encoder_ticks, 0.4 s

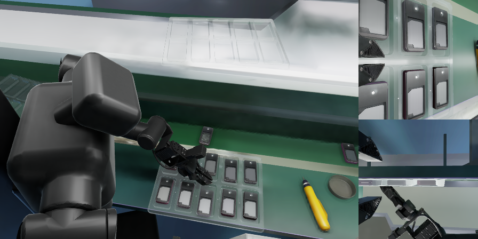R joints 10 -26 23 -63 115 -34 -66, 198 -73 10, 34 94 0, 0 0 100, 61. L joints 17 27 -20 -121 24 46 12, 369 137 26, 66 -24 -72, -34 -94 0, 12. Camera 159 -400 1016, 11 67 -73, 99 -17 -1
2166,1748,2310,1331,3356,1657,1295,61,2246,2353,1822,673,2318,2571,2186,12

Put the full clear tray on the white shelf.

2149,1785,2320,1321,3352,1656,1344,60,2417,2401,1840,594,2294,2472,2210,0
